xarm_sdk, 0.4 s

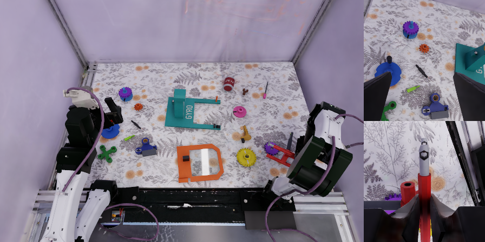R 150 -430 106, -30 -21 -93, -88 43 19, 14. L 258 299 280, 95 3 -30, 10 -97 22, 84. Camera -194 15 965, 51 2 -86, 1 -100 -1
right.set_servo_cartesian([150.0, -430.1, 106.3, 168.3, -18.2, -112.3])
right.set_gripper_position(141)
left.set_servo_cartesian([258.2, 299.0, 279.9, 144.3, -68.3, 39.5])
left.set_gripper_position(850)

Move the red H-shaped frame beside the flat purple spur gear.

right.set_servo_cartesian([133.8, -428.6, 84.9, 164.7, -20.4, -115.3])
right.set_gripper_position(0)
left.set_servo_cartesian([258.2, 299.0, 280.1, 144.3, -68.3, 39.5])
